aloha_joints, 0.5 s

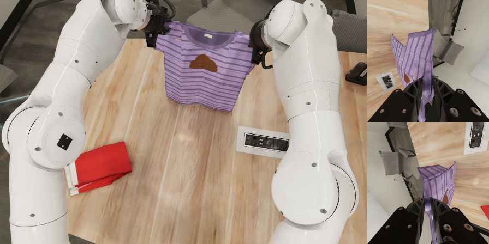R joints 36 -79 -49 -34 -115 -14 -60, 687 -117 480, 59 24 -77, -81 17 -56, 12. L joints -37 -82 67 -36 94 -1 52, 704 123 468, 64 -31 -70, 76 11 64, 15. Camera 90 -53 1054, 45 10 -89, 21 -98 0
[-0.647, -1.437, 1.178, -0.631, 1.649, -0.014, 0.900, 0.19, 0.620, -1.385, -0.847, -0.596, -1.999, -0.242, -1.054, 0.14]

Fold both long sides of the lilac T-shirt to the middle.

[-0.717, -1.405, 1.182, -0.762, 1.643, -0.042, 0.915, 0.00, 0.633, -1.376, -0.854, -0.599, -1.994, -0.238, -1.163, 0.00]
